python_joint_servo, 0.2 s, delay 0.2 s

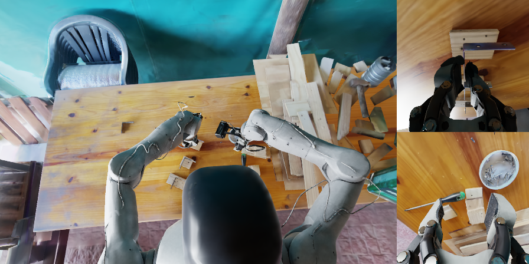R joints 11 -46 -16 -94 -3 -10 68, 444 -167 120, 8 16 -98, 89 -46 0, 66. L joints 3 -82 12 -55 -7 19 -69, 488 56 44, 1 -1 -100, -46 -89 0, 2. Camera 79 30 1180, 38 -2 -92, -8 -100 -2
right.servo_j([0.192, -0.810, -0.277, -1.648, -0.053, -0.183, 1.180])
right.gripper.move(0.066)
left.servo_j([0.047, -1.437, 0.218, -0.968, -0.123, 0.330, -1.207])
left.gripper.move(0.002)

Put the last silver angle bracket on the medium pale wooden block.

left.servo_j([0.067, -1.448, 0.225, -0.945, -0.117, 0.318, -1.193])
left.gripper.move(0.000)
